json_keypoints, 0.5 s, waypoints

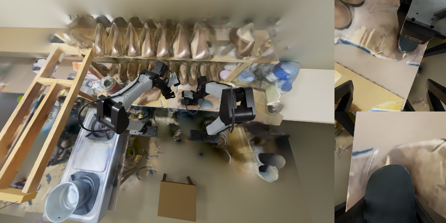R 258 -86 19, -6 54 -84, 100 7 -3, 52. L 275 38 136, 17 -51 -84, -91 -41 7, 88. Camera -63 12 718, 30 7 -95, 10 -99 -4
{"right": {"points": [265.4, -150.9, 120.3, 222.0, -88.9, 20.5, 293.9, -83.9, 18.3]}, "left": {"points": [255.1, 98.7, 236.9, 225.6, 15.3, 139.4, 324.2, 59.9, 131.7]}}

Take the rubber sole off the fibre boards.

{"right": {"points": [266.8, -150.6, 123.3, 229.6, -87.7, 23.2, 291.4, -83.7, 21.9]}, "left": {"points": [255.1, 98.7, 237.0, 225.7, 15.2, 139.5, 324.1, 59.9, 131.8]}}
